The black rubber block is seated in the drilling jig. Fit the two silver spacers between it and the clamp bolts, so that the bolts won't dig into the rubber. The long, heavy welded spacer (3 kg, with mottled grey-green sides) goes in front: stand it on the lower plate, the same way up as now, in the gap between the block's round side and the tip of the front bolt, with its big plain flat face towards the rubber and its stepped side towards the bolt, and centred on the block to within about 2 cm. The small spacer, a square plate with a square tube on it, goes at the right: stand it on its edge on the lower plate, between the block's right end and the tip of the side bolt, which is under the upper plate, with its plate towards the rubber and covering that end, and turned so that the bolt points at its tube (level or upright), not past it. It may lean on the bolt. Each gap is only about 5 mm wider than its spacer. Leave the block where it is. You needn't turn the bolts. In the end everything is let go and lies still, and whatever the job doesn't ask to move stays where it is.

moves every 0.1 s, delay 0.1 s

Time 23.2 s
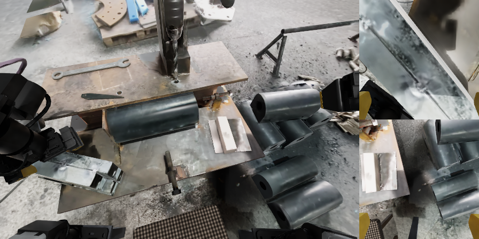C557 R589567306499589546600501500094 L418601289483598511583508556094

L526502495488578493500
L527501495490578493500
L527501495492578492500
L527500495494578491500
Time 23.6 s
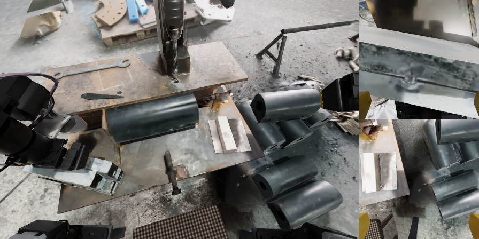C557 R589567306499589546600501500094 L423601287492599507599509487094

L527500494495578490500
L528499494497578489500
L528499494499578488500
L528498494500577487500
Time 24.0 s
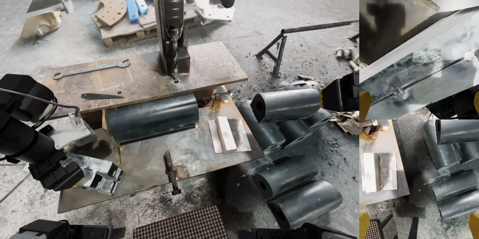C557 R589567306499589546600501500094 L428601285502600503566501425094

L528497493501576487500
L525497494502563488500
L522498495502551488500
L517499497501533491500
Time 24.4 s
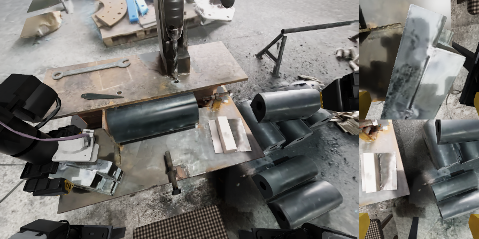C557 R589567306499589546600501500094 L432601283510600499506499400094

L514499497500521492500
L512499498499512494500
L511499498499508494500
L511499498499506494500
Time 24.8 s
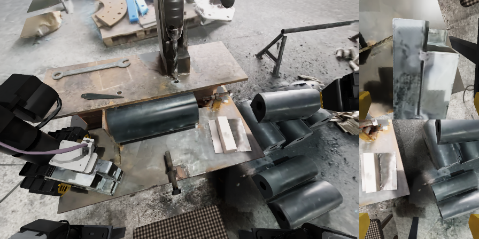C557 R589567306499589546600501500094 L433601283512599499487500401094

L510499498498505494500
L509499498499504496500
L506499499499502497500
L503500499
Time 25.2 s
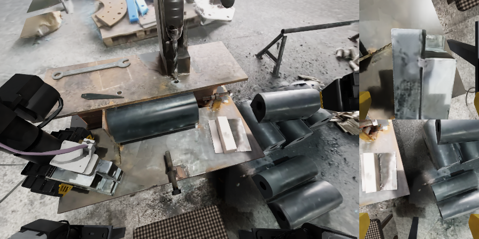C557 R589567306499589546600501500094 L435600283516599497483500401094

hold
hold
hold
hold
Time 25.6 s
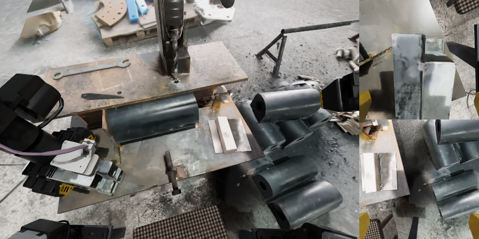C557 R589567306499589546600501500094 L436600283517598497482500402094

L500505499500500501500
L502510499500501501500
L503520496499502501500
L504530494499502501500
L503532493
L501530493
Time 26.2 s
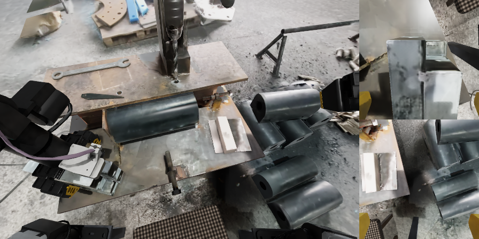C557 R589567306499589546600501500094 L437606283517598496479499402094

L500522494
L499517494
L499510496
L499507496
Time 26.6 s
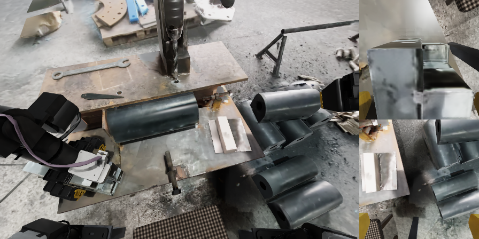C557 R589567306499589546600501500094 L438612282517598495478499402094

L499505497
L499505497
L499505497
L499505497
L499503497
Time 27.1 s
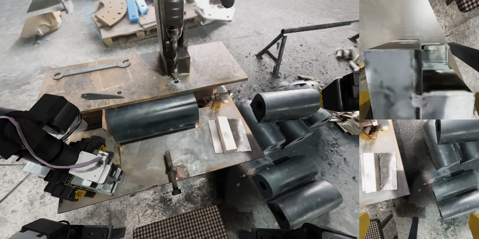C557 R589567306499589546600501500094 L438613281517598495478499402094

L499502499
hold
hold
hold
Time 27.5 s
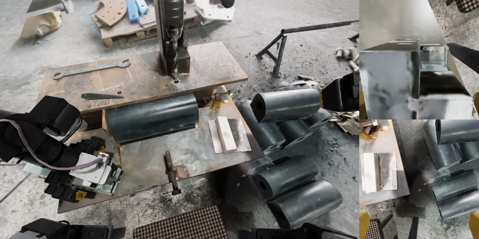C557 R589567306499589546600501500094 L438614281517598495480499402094

hold
hold
L499500500500501501460
L499499500500501500460
L499499499500501500460
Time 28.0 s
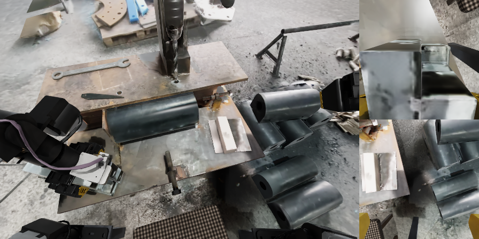C557 R589567306499589546600501500094 L438614281517599496480499402074

L499499499499501500460
L507492502501500495460
L515485506502500490490
L521476507504500485490
L527467508505500480490
L529464507504500478490
L531460506503499476490
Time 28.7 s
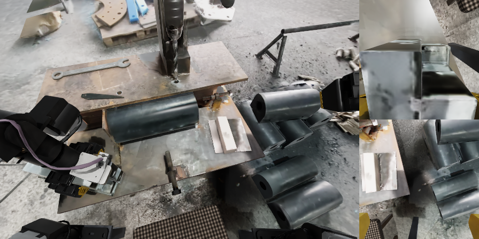C557 R589567306499589546600501500094 L438613281517598496480499402074

L536458507503496475490
L541458509504494475490
L548457515505490476490
L554456518505486476490
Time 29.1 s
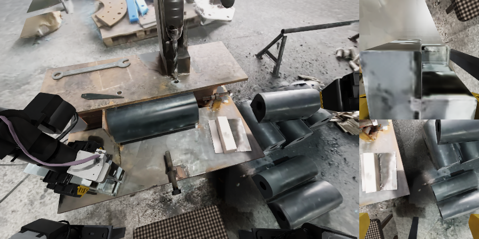C557 R589567306499589546600501500094 L440611281522597495482499402074

L560454527506483476490
L562453535507480477490
L562452543507480478490
L561451547508481478490
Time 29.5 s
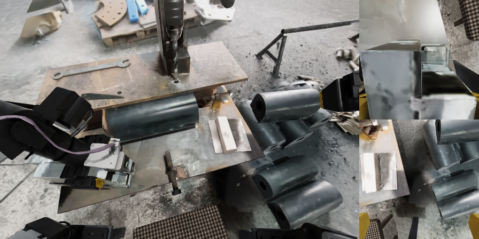C557 R589567306499589546600501500094 L449610286525597500498501400074

L562450549509482479490
L562448551511483480490
L562447551511486481490
L561446550512489482490
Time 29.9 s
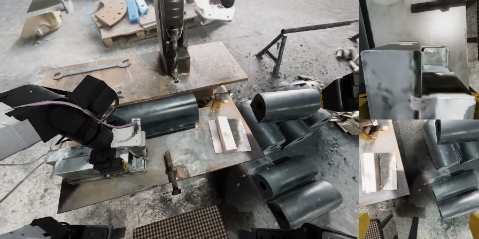C557 R589567306499589546600501500094 L460610296526596505515501401073

L561445547513492483490
L562445544514495484490
L564444540514498484490
L564447536513500485490
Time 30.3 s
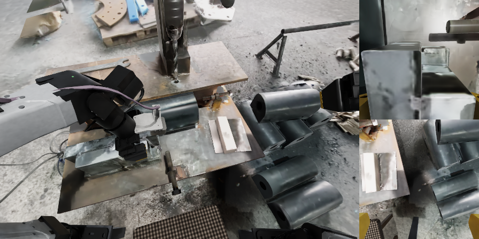C557 R589567306499589546600501500094 L472610305525597506524499403074

L563451532512500486490
L562454529511501487490
L562455526510501487490
L564454524510501485490
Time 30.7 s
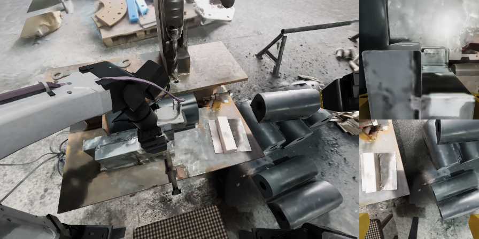C557 R589567306499589546600501500094 L485612310522597505523499403073

L565450522510500484490
L566448520510500483490
L561448519510500484490
L555449517509500484490
